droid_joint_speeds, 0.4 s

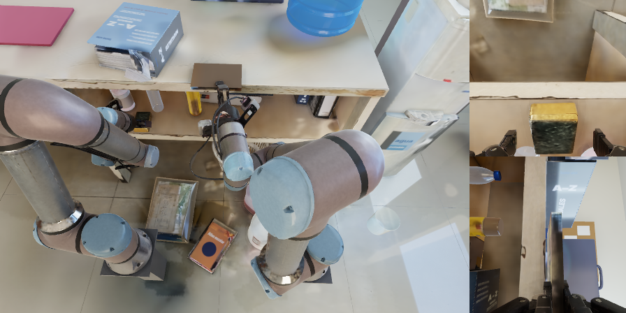R joints 119 -82 138 -237 -106 90, 437 6 766, 98 22 2, -2 0 100, 13. L joints 81 -72 141 -194 -85 -6, 524 385 446, 58 0 -81, 0 100 0, 87. Camera -198 -49 1362, 53 0 -85, 3 -100 2

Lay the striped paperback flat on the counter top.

[0.00, 0.00, 0.01, -0.01, 0.00, 0.00, 0.48, 0.00, 0.00, 0.00, 0.00, 0.00, 0.00, 0.00]
